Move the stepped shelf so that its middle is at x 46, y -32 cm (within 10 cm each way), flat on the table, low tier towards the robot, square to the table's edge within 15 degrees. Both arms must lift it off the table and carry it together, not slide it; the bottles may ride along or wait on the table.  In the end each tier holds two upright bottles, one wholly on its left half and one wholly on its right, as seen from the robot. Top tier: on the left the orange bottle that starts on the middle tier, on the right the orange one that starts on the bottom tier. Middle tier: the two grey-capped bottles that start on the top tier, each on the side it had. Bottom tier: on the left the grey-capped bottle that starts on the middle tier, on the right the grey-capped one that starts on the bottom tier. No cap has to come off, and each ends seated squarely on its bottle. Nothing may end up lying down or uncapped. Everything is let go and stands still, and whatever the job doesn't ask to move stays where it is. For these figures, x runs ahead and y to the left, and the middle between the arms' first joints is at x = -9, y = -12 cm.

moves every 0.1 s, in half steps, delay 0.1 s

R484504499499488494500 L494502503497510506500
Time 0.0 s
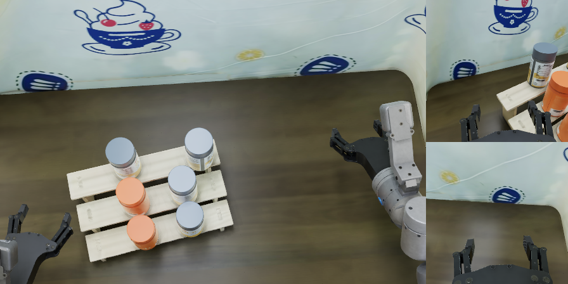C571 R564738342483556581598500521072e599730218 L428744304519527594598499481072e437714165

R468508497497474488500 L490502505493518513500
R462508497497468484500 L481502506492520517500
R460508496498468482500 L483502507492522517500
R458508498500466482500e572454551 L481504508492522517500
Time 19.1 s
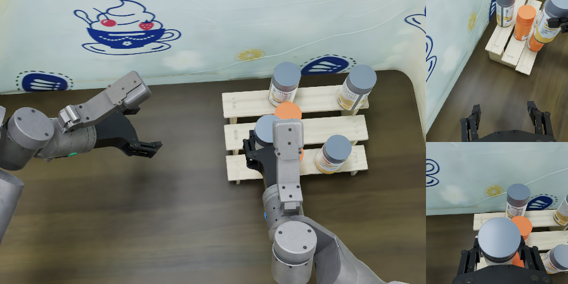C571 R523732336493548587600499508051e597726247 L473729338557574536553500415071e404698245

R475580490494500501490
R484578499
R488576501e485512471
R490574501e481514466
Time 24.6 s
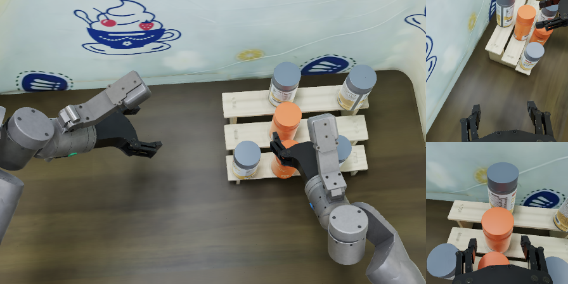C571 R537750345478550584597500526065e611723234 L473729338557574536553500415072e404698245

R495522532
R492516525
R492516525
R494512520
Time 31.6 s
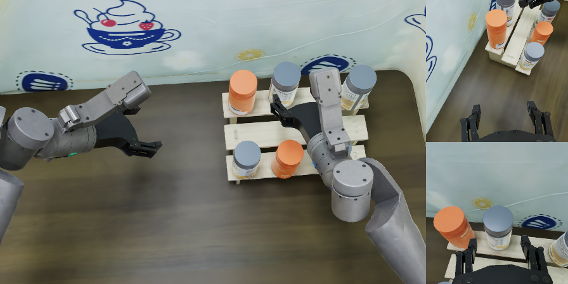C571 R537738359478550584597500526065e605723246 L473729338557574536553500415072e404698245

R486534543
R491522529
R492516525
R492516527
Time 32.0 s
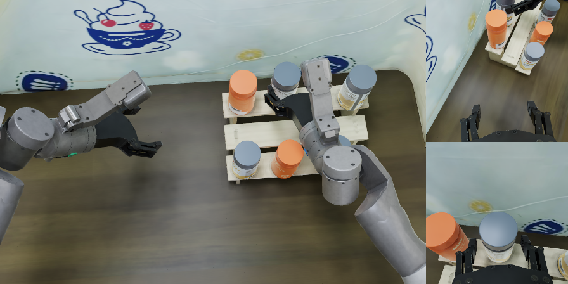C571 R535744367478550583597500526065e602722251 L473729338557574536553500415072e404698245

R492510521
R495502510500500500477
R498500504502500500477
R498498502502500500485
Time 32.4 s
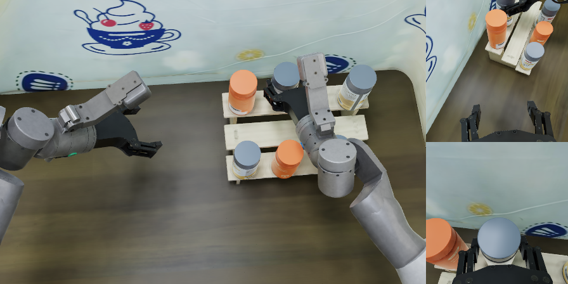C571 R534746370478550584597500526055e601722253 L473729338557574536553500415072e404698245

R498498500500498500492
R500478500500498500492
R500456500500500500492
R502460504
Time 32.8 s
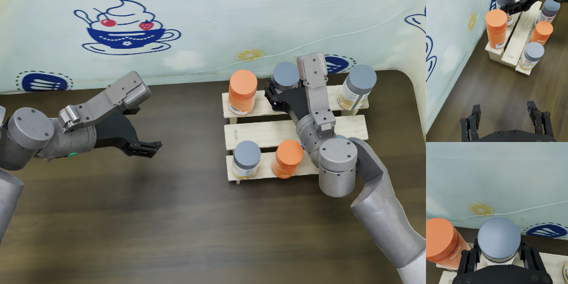C571 R534744369477551583596500526051e601722253 L473729338557574536553500415072e404698245

R498480504
hold
hold
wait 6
R500494480
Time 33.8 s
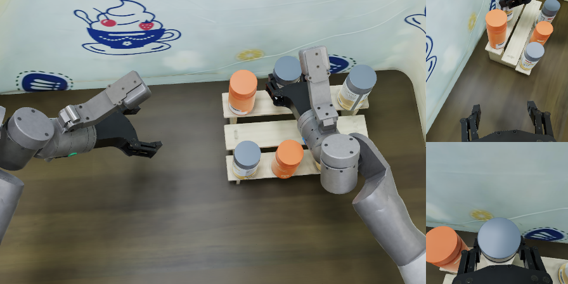C571 R534741370477550584597500526051e601722254 L473729338557574536553500415072e404698245

R500486460
R491492443
R485500438
R475514440
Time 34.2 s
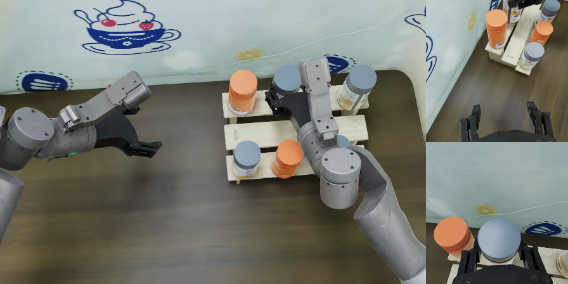C571 R533738362478549584597500526051e601723250 L473729338557574536553500415072e404698245

R469524445
R468538455
R473546465
R484536478
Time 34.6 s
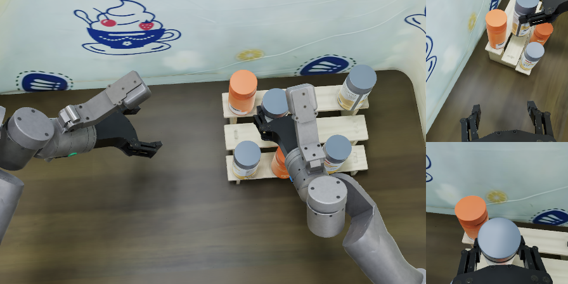C571 R527742353477549584597500526051e601726244 L473729338557574536553500415072e404698245

R493536491
R498536500
R496542498
R498534498
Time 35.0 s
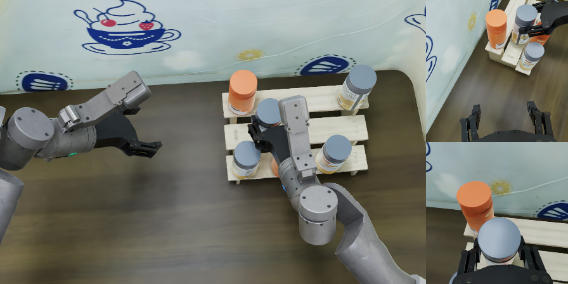C571 R526749351478549584597500526051e600727242 L473729338557574536553500415072e404698245

R498520498
R498516498
R498518498
R498522496
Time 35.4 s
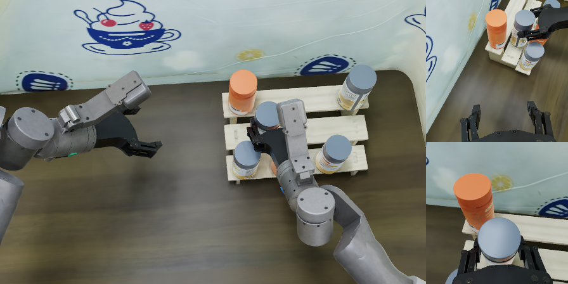C571 R526752352478550584597500526051e600727242 L473729338557574536553500415072e404698245

R498520496
R500520498
R500516498
R500512498500500498506
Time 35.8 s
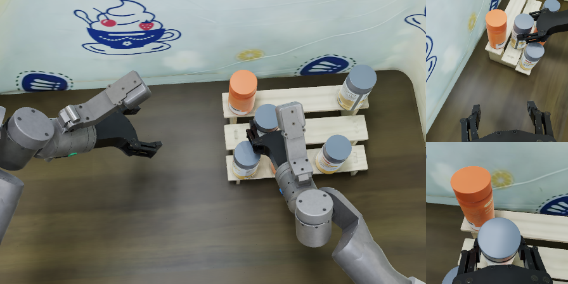C571 R526755352478550584597500526051e600727242 L473729338557574536553500415072e404698245

R498508498
R498506496498500500516
R500504496498500500516
R500502498500500500511
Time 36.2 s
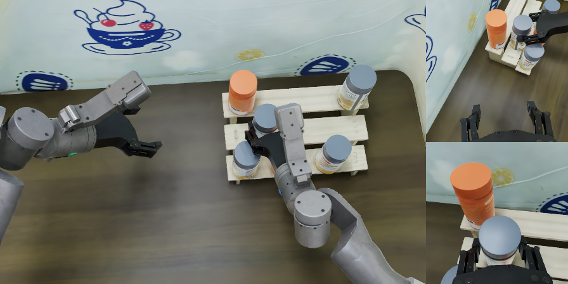C571 R525756351478550584597500526060e600727241 L473729338557574536553500415072e404698245

hold
R500504498
R500504498
hold
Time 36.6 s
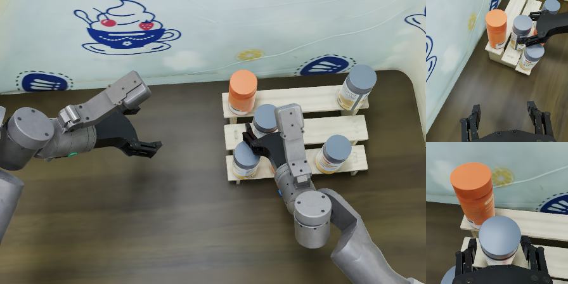C571 R525756351478550584597500526066e600727241 L473729338557574536553500415072e404698245

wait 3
R505486484
R509474469
R516460453
R519452445500502500500
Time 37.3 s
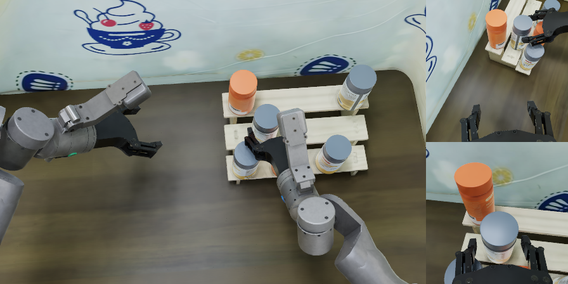C571 R527753347478550584597500526066e602727239 L473729338557574536553500415072e404698245

R535454463500506500500
R548460480500506502500
R560468501500508500500
R563474512500508500500
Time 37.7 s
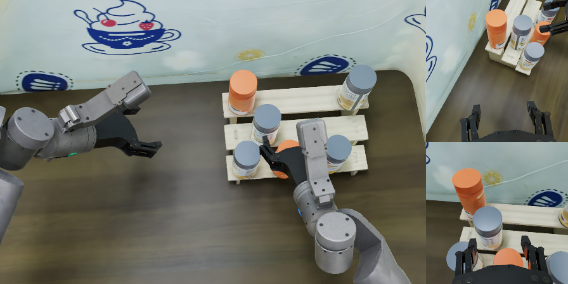C571 R534745341480550584597500523066e607725233 L473729338557574536553500415072e404698245

R564478520500506500500
R564480524500506500500
R564482526502508498500e517490493
R562484528502508498500e515490493
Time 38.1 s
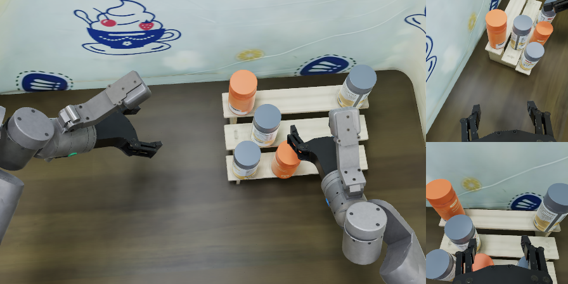C571 R547740345484550585598500518066e613722232 L473729338557574536553500415072e404698245

R562488528500506500500
R564488530500506500500
R541492518
R533494515500504500500
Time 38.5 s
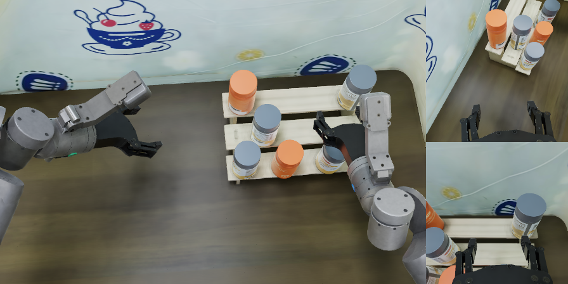C571 R558738350488550586599500514066e616720231 L473729338557574536553500415072e404698245

R535494517498504500500
R538492519
R523492514
R519494510502502500500
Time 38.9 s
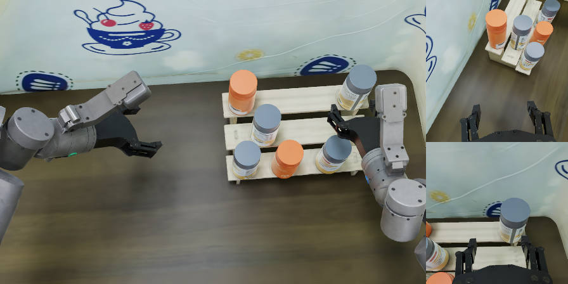C571 R564737353490551586599500512066e618718232 L473729338557574536553500415072e404698245

R519494510
R519496510500504500500
R517496508e496502502
R513494507
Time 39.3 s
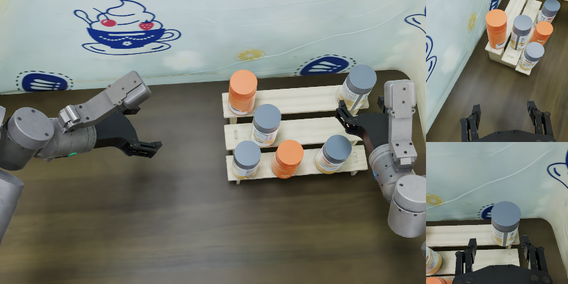C571 R568737354491550586599500510066e619717232 L473729338557574536553500415072e404698245

R513494509
R513498507
R511496507
R508496505
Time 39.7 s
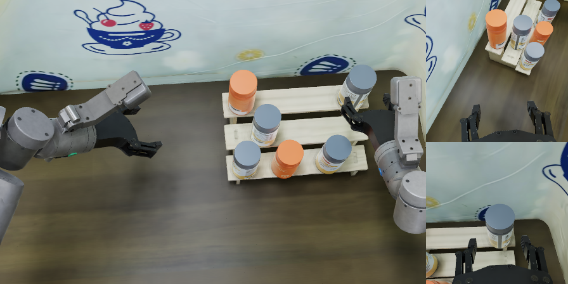C571 R570736355492550586600500510066e619717232 L473729338557574536553500415072e404698245

R502496502
R500496502
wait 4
R500514518500502500500
R499530534
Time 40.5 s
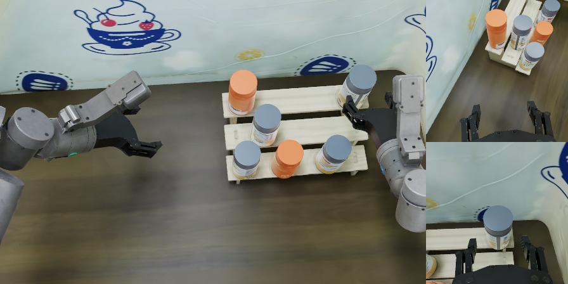C571 R571736357492550586600500509066e619717233 L473729338557574536553500415072e404698245

R494538544
R494534544
R495522530
R496518526
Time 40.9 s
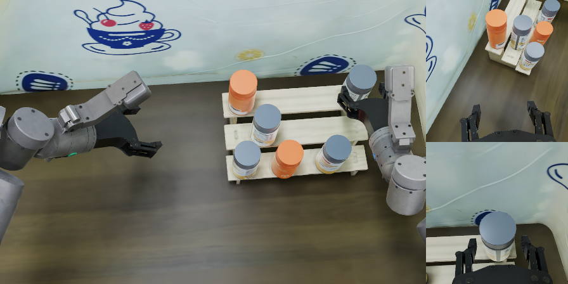C571 R571743364493550586600500509066e616718238 L473729338557574536553500415072e404698245

R496518526
R496512518
R497504508500500500476
R498500504500500500476
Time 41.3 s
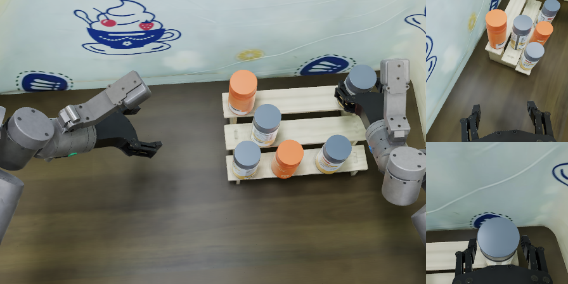C571 R570746368493550586600500509062e614719241 L473729338557574536553500415072e404698245

R498500502500500500485
R500498502500500500491
R500478500500500500491
R500458500502500500491
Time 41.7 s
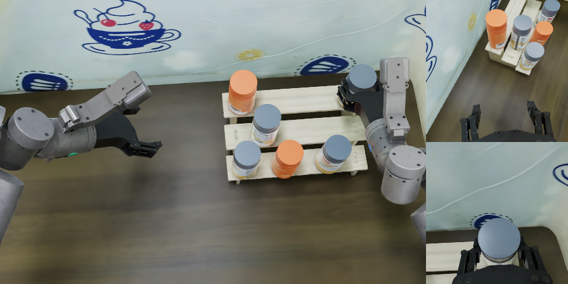C571 R570745368493551586600500509052e614719241 L473729338557574536553500415072e404698245

R500462504
R500486502
hold
hold
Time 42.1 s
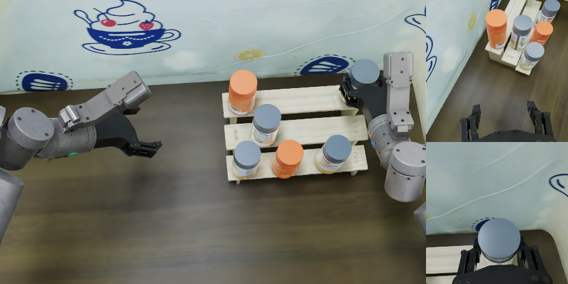C571 R570741369493550586600500509052e615718241 L473729338557574536553500415072e404698245

R510492481
R518486459
R521498444
R516512437
R501534448
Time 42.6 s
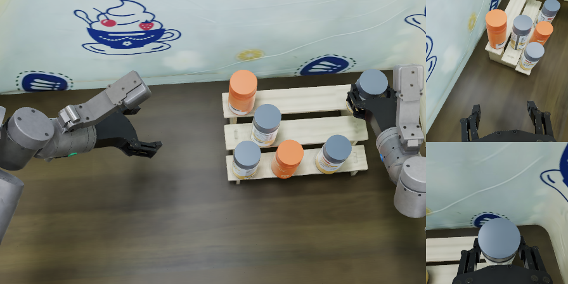C571 R573739361493549587600500509052e618717235 L473729338557574536553500415072e404698245

R485548463
R486536479
R487534493
R488532501
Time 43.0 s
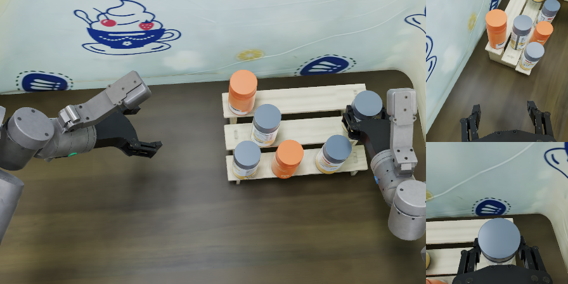C571 R571745355493550587600500509052e619718229 L473729338557574536553500415072e404698245

R482536500
R486524503
R490520501
R494516499
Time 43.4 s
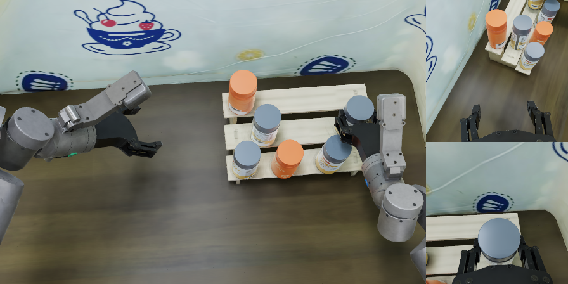C571 R569751355493550586600500508052e617719230 L473729338557574536553500415072e404698245

R496516500
R498516500
R496518500
R496514500
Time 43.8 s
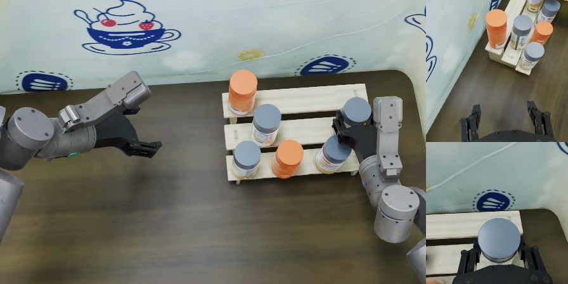C571 R568754355493550587600500508052e617720230 L473729338557574536553500415072e404698245

R496510500498500500505
R498504500
R498504498500500500515
R500502498500500500515
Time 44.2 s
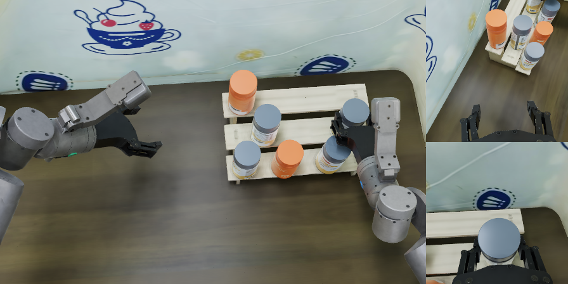C571 R568755355493550586600500508054e616720230 L473729338557574536553500415072e404698245

R500504498500500500511
R500504498
R500504498
hold
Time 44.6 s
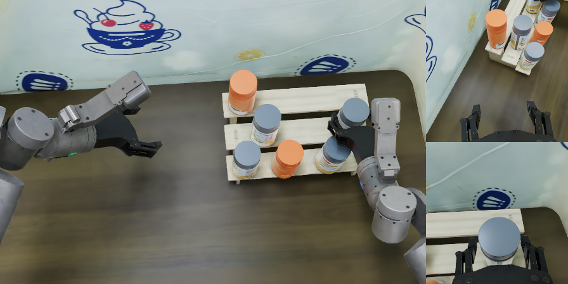C571 R568756355493550586600500508066e616720229 L473729338557574536553500415072e404698245

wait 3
R502486482
R503470464
R503458448500496500500
R501454440
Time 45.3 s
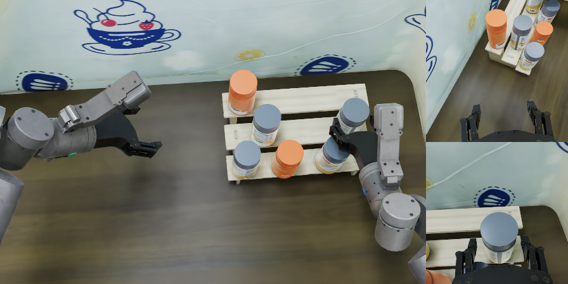C571 R568752350492550586600500509066e618719226 L473729338557574536553500415072e404698245

R483468438500494500500
R463484442500490500500
R452500450498490500500
R446508455500492500500
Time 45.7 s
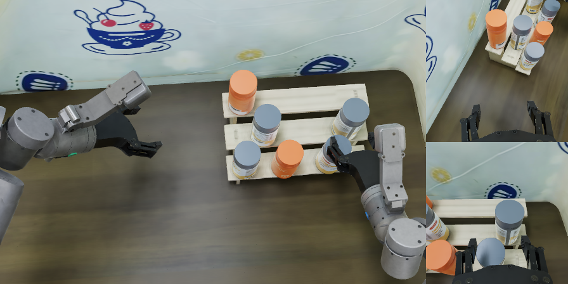C571 R563747339488550586599500514066e622715219 L473729338557574536553500415072e404698245

R441516461500492500500
R439522462498492500500
R464512479
R467510485500496502500
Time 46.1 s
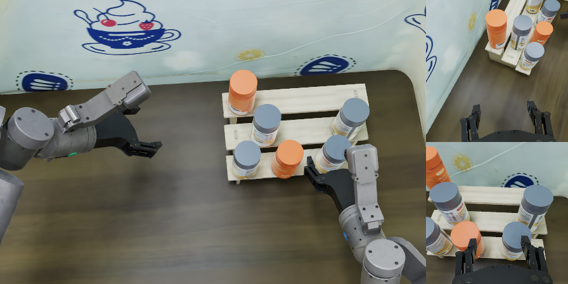C571 R553750331483550585598500519066e620717217 L473729338557574536553500415072e404698245

R465512485502494500500
R463516483
R479508490
R483506492500498500500
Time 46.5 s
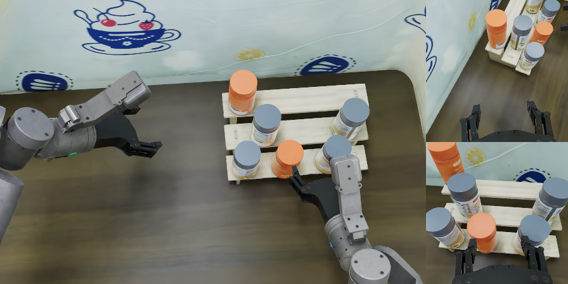C571 R546753328480550584597500523066e619718217 L473729338557574536553500415072e404698245

R484506495
R484508495500498500500
R486506495
R488504495500498500500
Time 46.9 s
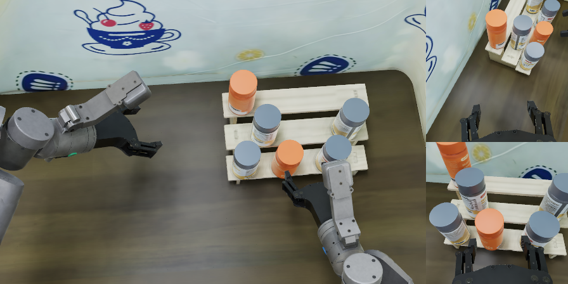C571 R543754326479550584597500524066e617719217 L473729338557574536553500415072e404698245

R488504497
R488504497502498500500
R488504497
R494502497
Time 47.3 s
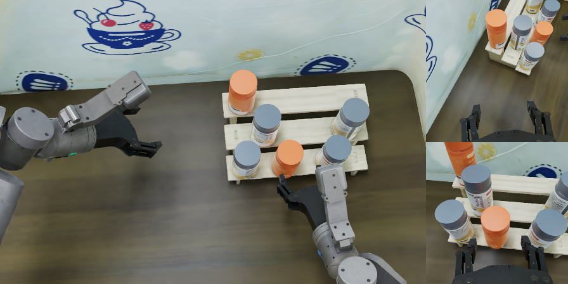C571 R541756325478550584597500525066e617720217 L473729338557574536553500415072e404698245

hold
hold
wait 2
R496514518
R491530535
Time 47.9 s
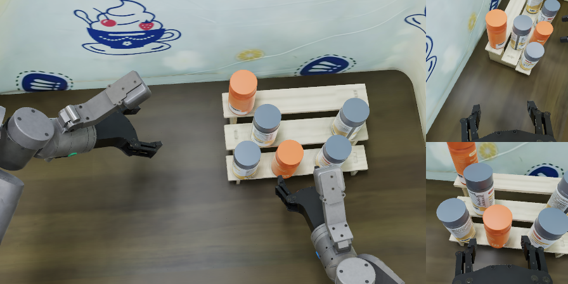C571 R540756325478550584597500526066e616721217 L473729338557574536553500415072e404698245

R488538547
R488534547
R493522534
R494518526
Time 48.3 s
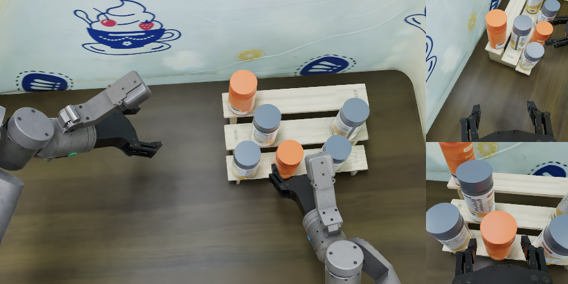C571 R538763333478550584597500525066e611724222 L473729338557574536553500415072e404698245

R492516525
R494512520
R497504512500498500477
R497502506500498500477
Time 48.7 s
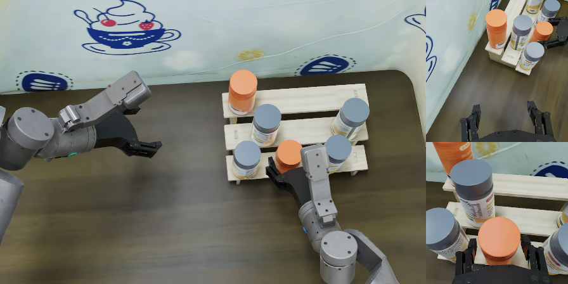C571 R537766337478550584597500526062e609725225 L473729338557574536553500415072e404698245

R500500502500500500484
R500500500498500500491
R500478500498500500491
R502458500500500500491
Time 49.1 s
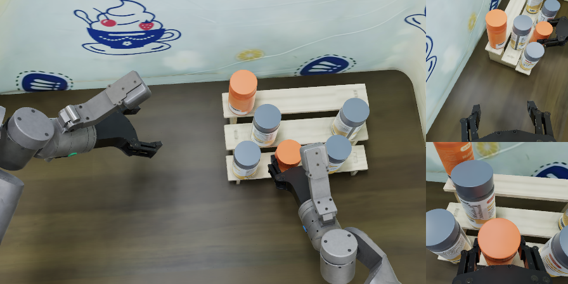C571 R537766337478551583597500526052e609725226 L473729338557574536553500415072e404698245

R502464504
R502486504
hold
hold
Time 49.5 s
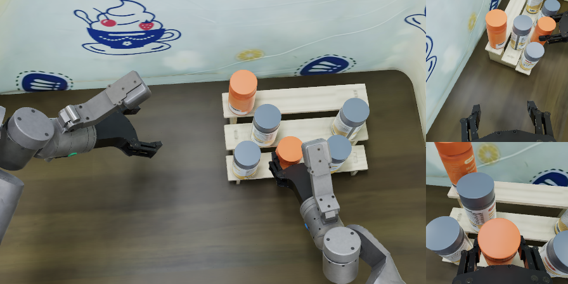C571 R537761338477550584596500526052e610725226 L473729338557574536553500415072e404698245

R506476497
R511454493500504500490
R519438510
R522434528500504500490
R526442548
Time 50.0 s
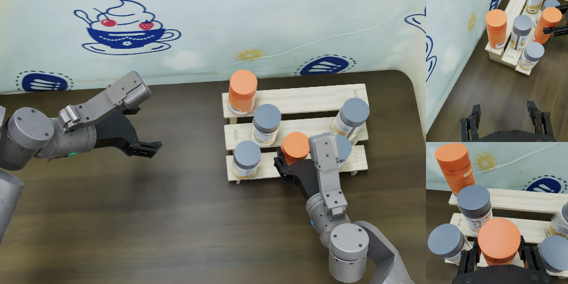C571 R539752338479551583597500524052e611724226 L473729338557574536553500415072e404698245

R519454554502504502490
R521468556502504502490
R521470558502504500490
R525478558500504500490
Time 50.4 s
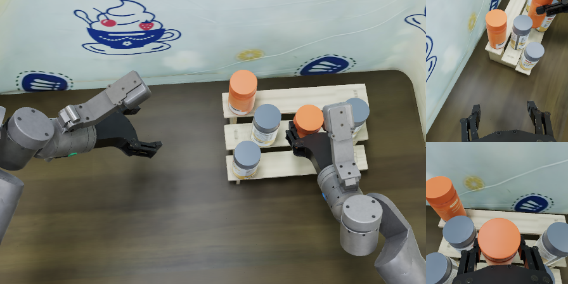C571 R544744348481551584598500522052e609724233 L473729338557574536553500415072e404698245

R527478561502504500490
R531486559502504500490
R529492553500504500490e489498529
R519496534e490500517
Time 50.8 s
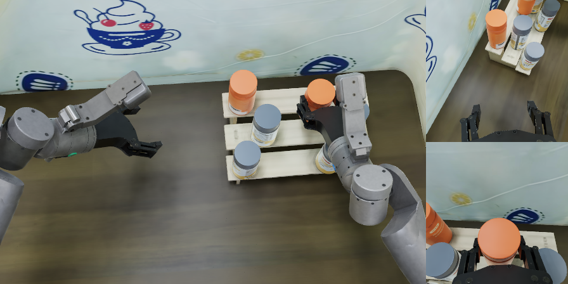C571 R550741360484550585598500519052e608723240 L473729338557574536553500415072e404698245

R514502527
R516508527
R520508528
R514506523
